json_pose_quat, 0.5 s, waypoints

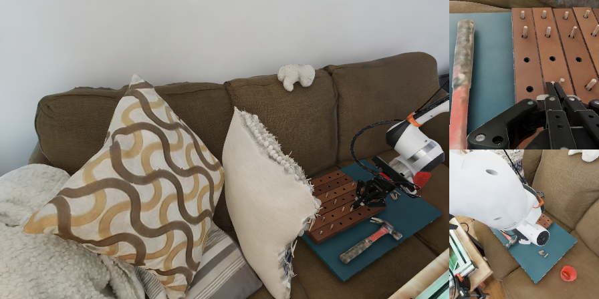R 409 -45 109, 4 79 -61, 100 -2 4, 4. Camera 1 733 880, 70 -37 -60, -43 -90 5
{"arm": {"position": [0.409, -0.045, 0.109], "rotation": [0.295, -0.637, -0.633, -0.326], "gripper": 0.004}}

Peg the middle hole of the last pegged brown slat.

{"arm": {"position": [0.389, -0.032, 0.099], "rotation": [0.319, -0.634, -0.629, -0.317], "gripper": 0.000}}
